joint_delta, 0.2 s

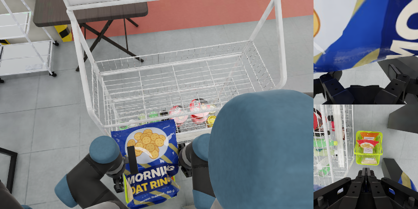R joints -189 -69 161 -182 -81 78, 266 -116 826, 3 15 -99, -100 -6 -4, 1. L joints -229 -70 154 -168 -95 38, 256 129 818, -13 2 -99, -99 -7 13, 85. Camera 152 1 1651, 42 -7 -91, -15 -99 1

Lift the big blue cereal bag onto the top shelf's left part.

R503450501546502503499 L499458496536496501500
